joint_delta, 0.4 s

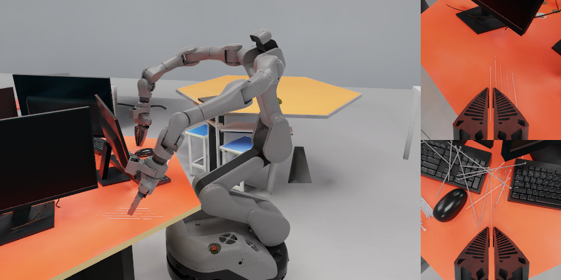R joints 17 -59 -105 -85 67 -56 23, 426 -318 16, 18 15 -97, 63 -77 0, 11. L joints -9 55 98 -50 -70 40 -29, 543 460 36, 45 -14 -88, -30 -95 0, 11. Base. Camera 620 1833 814, -26 -90 -34, -96 27 0

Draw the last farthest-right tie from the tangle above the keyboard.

R499498499502498505503489 L500500500500500500500501 B500500500
